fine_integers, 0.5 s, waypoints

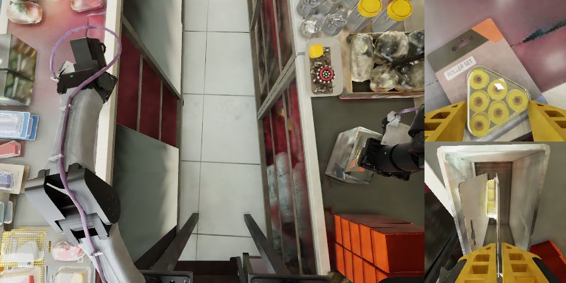R 339 -367 66, -1 -2 -100, -36 -93 2, 2. L 538 369 18, 20 50 -84, 92 -38 -1, 59. Camera 306 -2 697, 13 4 -99, 1 -100 -4
33871,-36719,6626,30687,-5795,-136,197,53775,36942,1793,-22804,-15175,-6589,5927

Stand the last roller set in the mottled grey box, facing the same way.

33657,-36706,6613,30705,-5772,-278,0,53665,37263,1401,-22759,-15239,-6549,4964
